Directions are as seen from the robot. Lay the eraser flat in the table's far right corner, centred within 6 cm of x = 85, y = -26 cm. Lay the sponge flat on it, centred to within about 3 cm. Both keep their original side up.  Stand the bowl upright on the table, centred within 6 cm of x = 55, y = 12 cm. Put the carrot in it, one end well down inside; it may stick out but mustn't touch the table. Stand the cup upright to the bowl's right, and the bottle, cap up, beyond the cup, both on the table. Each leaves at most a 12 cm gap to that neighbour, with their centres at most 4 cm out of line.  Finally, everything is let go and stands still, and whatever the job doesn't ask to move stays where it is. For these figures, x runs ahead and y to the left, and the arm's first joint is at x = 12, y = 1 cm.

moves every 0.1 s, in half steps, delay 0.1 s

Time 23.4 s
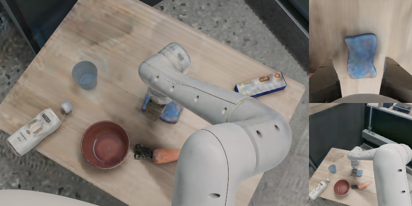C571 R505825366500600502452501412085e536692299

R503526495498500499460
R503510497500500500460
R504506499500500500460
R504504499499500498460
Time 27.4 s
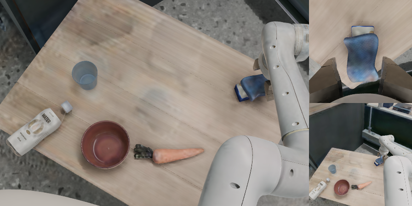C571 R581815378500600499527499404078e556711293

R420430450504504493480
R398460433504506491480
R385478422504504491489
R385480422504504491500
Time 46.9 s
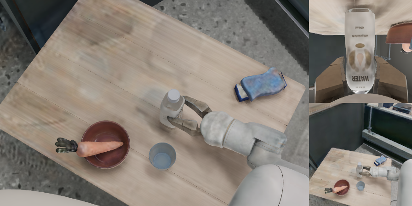C571 R514804357414521546547501588049e565705278

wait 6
R500500500502500499534
R500500500502500499534
R500500500500500500527
R500500500500500500507
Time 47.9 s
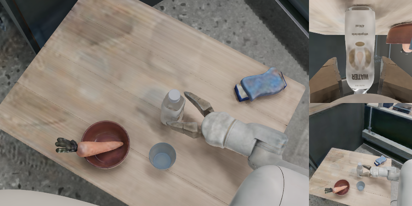C571 R515804357414521546547500588081e566705277

R509488493
R520476488
R569460464
R610450440
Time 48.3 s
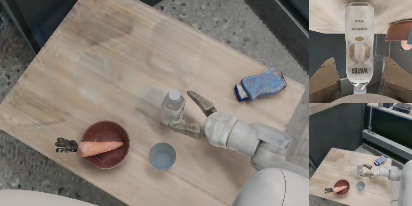C571 R519799353413520545546501589081e567702274

R592462458
R548476480
R515490494
R508498498
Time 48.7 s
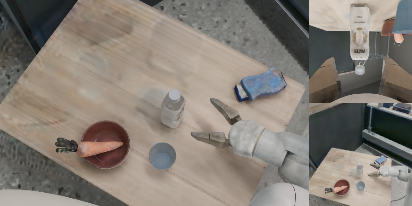C571 R532793347414520546547500588081e568699267

hold
hold
hold
hold
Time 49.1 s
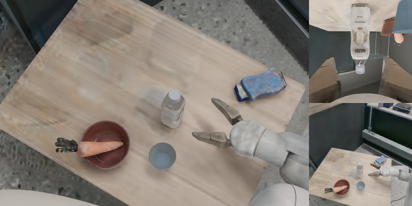C571 R532793347414521546547500588081e569698267

hold
hold
hold
hold
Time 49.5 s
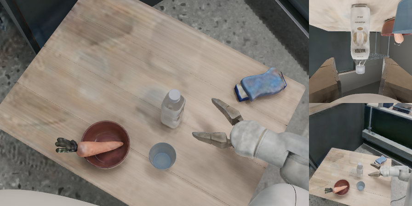C571 R532793347414521546547500588081e569698267

hold
hold
hold
hold
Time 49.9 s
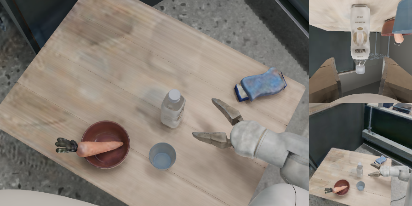C571 R532793347414521546547500588081e569698267

done
